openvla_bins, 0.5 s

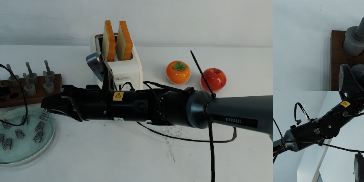R -171 26 456, -98 0 21, 19 39 90, 14. L -426 1 665, -24 -10 96, 96 -18 22, 27. Camera 507, 2 -73 -68

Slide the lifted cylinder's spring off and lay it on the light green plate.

128 128 128 128 128 128 25 140 133 104 127 130 130 88
